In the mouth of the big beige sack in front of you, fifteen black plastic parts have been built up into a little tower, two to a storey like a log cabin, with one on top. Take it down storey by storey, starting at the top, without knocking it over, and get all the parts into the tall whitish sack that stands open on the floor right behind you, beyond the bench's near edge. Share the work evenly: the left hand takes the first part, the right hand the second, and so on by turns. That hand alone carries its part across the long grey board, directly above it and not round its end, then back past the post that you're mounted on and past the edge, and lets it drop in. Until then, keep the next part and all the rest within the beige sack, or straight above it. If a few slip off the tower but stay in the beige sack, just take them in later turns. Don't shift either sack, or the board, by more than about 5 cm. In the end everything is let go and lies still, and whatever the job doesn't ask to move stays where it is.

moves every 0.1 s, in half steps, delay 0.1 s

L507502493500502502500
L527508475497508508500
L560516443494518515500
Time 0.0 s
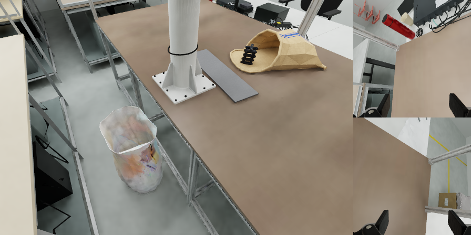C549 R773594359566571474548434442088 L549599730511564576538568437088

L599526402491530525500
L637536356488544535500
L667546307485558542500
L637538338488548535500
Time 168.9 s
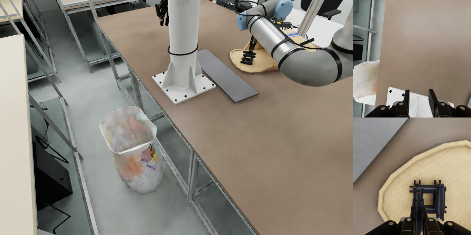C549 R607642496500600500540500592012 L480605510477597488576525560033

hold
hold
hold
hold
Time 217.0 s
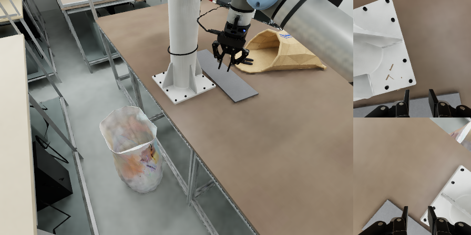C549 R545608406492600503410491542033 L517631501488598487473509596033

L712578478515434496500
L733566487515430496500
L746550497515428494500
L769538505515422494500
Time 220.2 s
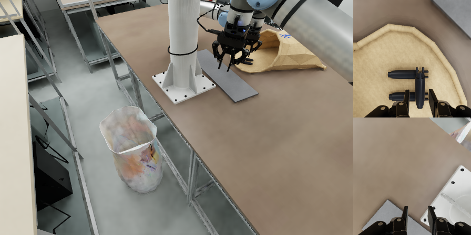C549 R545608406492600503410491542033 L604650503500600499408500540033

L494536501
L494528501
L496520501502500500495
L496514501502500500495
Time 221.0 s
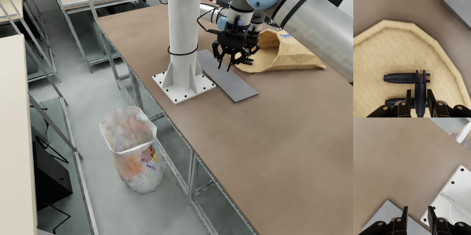C549 R545608406492600503410491542033 L604655503500600500408500540022

L496496500500500500485
L496488500500500500488
L496476500500500502488
L498464500500500500488
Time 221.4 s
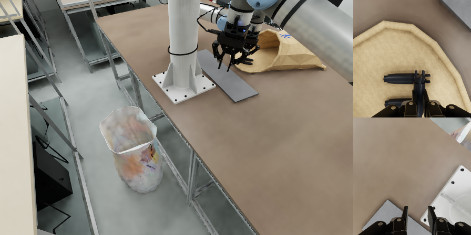C549 R545608406492600503410491542033 L604655503500600500408500540011

L500456500
L502450502
L503446504
L503446504
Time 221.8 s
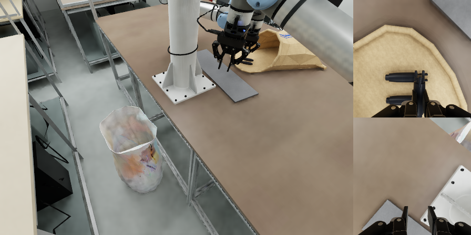C549 R545608406492600503410491542033 L603650503500600500408500540011

L503446504
L504458502
L504470502
L504480500
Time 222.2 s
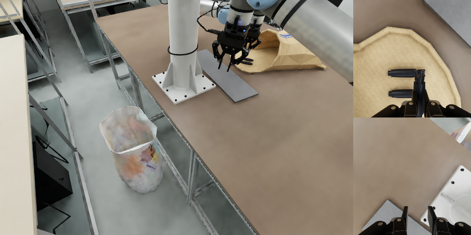C549 R545608406492600503410491542033 L603645503500600500408500540012

L506486501
L506490501
L504494500
hold
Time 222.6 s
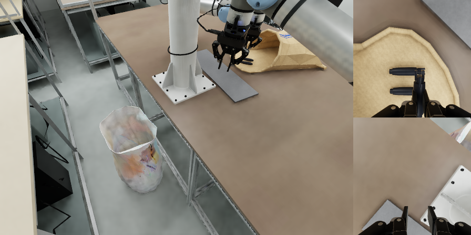C549 R545608406492600503410491542033 L603643503500600500408500540012

hold
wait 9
L490504499500502502490
L468508494500508502490
L435512488498518504490
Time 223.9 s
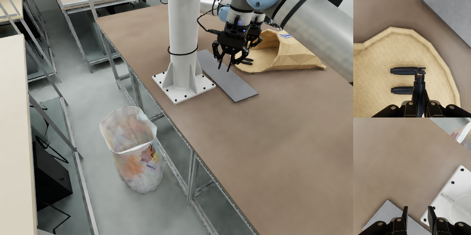C549 R545608406492600503410491542033 L603643503500600500408500540012

L392516478496532503490
L348518473493544505490
L304514471491556505490
L266506473489566507490
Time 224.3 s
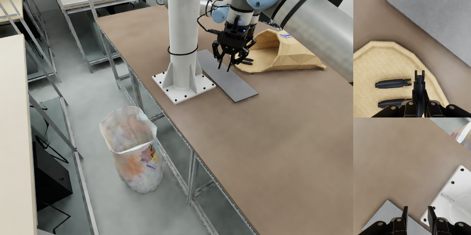C549 R545608406492600503410491542033 L592645501499600499413499550012

L233492477485576506490
L286488485487560504490
L271470492487566504490
L258450502485570504490
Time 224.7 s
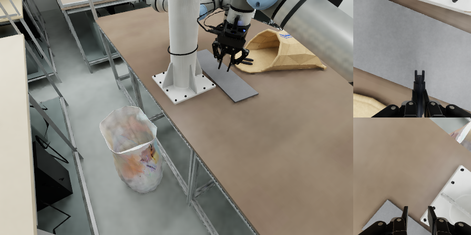C549 R545608406492600503410491542033 L564646498495600494430501572012

L231426511481580506490
L285434513485566504490
L277412523483570504490
L280394533482572502490
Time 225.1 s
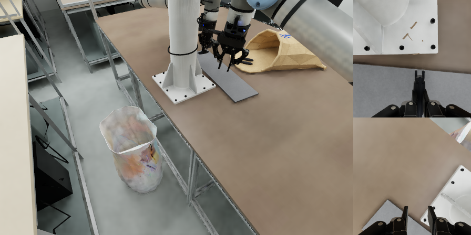C549 R545608406492600503410491542033 L535639498491599490454504589012

L271370544480578501490
L322390538482562502490
L329376545482564502490
L342368551480562501490
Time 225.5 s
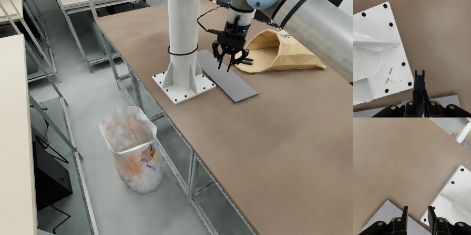C549 R545608406492600503410491542033 L509627502486598486482511598012

L350356556480564500490
L362352559480562500490
L384362556482556500490
L409380549484546500490
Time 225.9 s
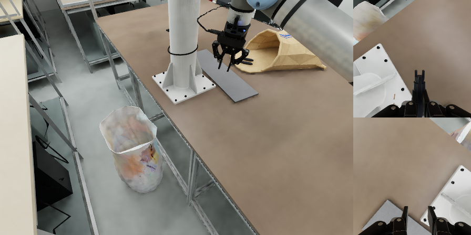C549 R545608406492600503410491542033 L491611509482597482507519598012

L437410536488534500490
L461440523492522499490
L478464513494512499490
L489482507498506500490
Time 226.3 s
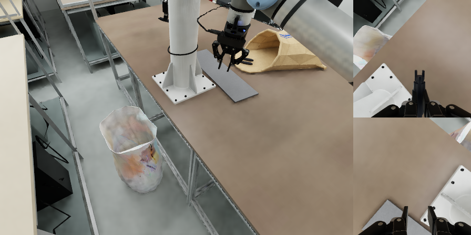C549 R545608406492600503410491542033 L482599513479596480522524594012

L496490503
L498494502
L500496502
hold
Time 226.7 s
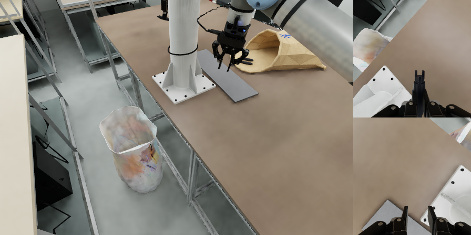C549 R545608406492600503410491542033 L481598514478596480524525594012

hold
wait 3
L499510492
L498534471500502498490
L492572436
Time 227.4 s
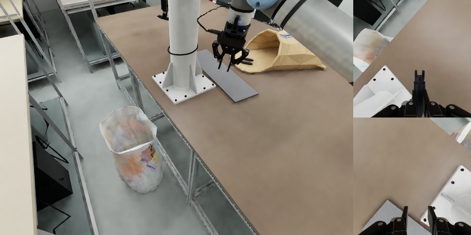C549 R545608406492600503410491542033 L481597514478596480524525594012

L479614393500506496490
L463654346500510496490
L440682301501512494490
L446648334500510496490
